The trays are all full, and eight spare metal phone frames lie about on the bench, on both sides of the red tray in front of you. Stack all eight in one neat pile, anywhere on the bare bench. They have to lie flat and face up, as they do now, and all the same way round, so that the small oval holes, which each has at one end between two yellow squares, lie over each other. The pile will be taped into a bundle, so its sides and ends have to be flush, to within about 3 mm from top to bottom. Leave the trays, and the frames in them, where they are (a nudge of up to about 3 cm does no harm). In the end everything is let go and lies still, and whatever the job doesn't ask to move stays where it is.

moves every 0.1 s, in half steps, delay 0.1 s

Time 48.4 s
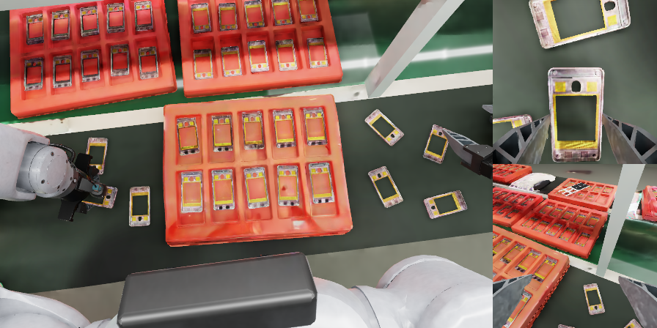C575 R588627305459559570587501550082e596598184 L412698286500600501475501403048e409556274

L561500499498586499500
L562500497498586499500
L557500498500584500500
L559500499499586502500
L552502500499578502500
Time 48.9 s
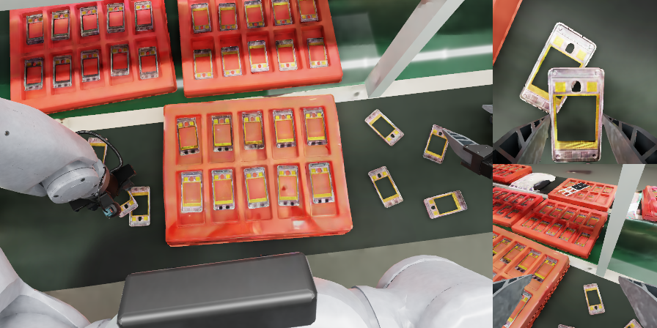C575 R588627305459559570587501550082e596598184 L427698286500600500413500450048e424555283

L548506500500568500500
L531506498500546500500
L521506496497528501500
L509508495499512502500
L502512494
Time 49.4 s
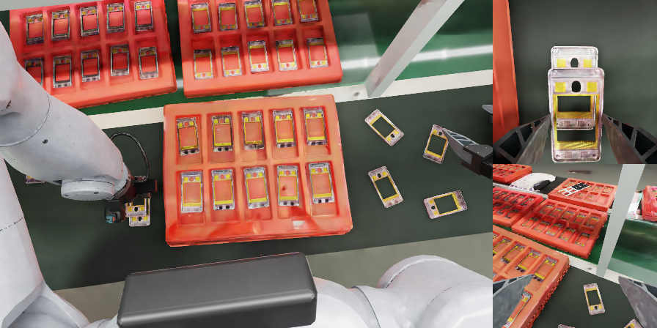C575 R588627305459559570587501550082e596598184 L435699286500600500400500492048e437556287

L500510496
L499504497
hold
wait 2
L501504492
L501508481
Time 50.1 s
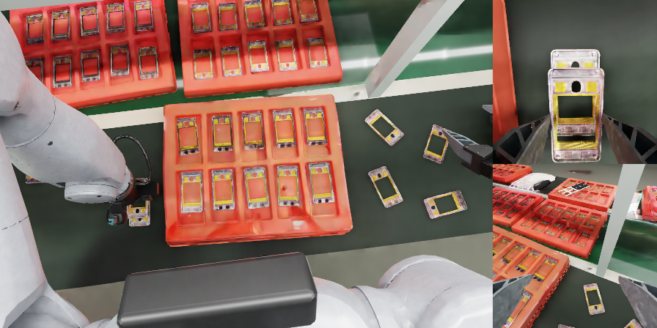C575 R588627305459559570587501550082e596598184 L436701285500600500400500493048e437558288

L503512473
L501512477
L500512485
L499510493
L498506499
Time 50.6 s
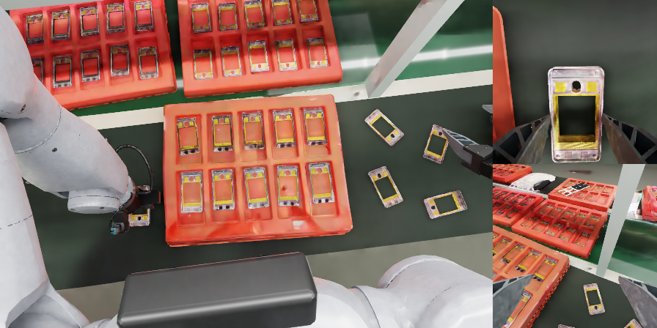C575 R588627305459559570587501550082e596598184 L436703281500600500400500493048e437561289

hold
hold
hold
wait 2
L500500500500500500518
L500500500500500500518
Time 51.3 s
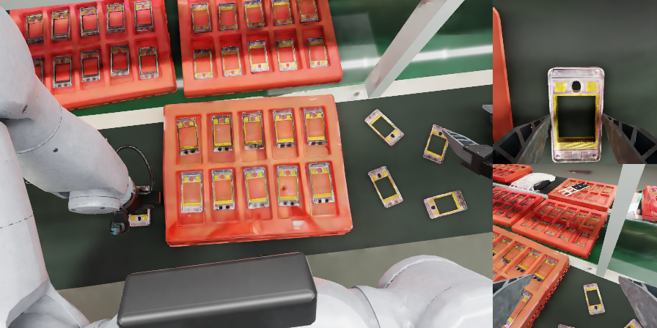C575 R588627305459559570587501550082e596598184 L436704281500600500400500493051e437561289

L497484501500500500512
L493468501
L472462510
L452462517
L419478529
